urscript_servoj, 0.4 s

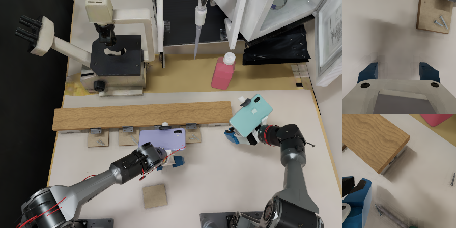R joints -25 86 -50 41 51 49, 327 -290 52, 43 34 -84, 62 -78 0, 10. L joints -54 102 -71 4 45 70, 225 -59 36, 22 -27 -94, 11 -95 30, 66. Camera 31 -43 973, 38 -2 -92, -4 -100 1
servoj([-0.4415, 1.5026, -0.8648, 0.7112, 0.8915, 0.8571]) # right
rq_move(236) # right
servoj([-0.9454, 1.7768, -1.2420, 0.0698, 0.7859, 1.2274]) # left
rq_move(124) # left

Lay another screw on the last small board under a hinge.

servoj([-0.5702, 1.6099, -1.0422, 0.6324, 0.9632, 0.9008]) # right
servoj([-1.1168, 1.7691, -1.3214, 0.2476, 1.0336, 0.9775]) # left
rq_move(61) # left
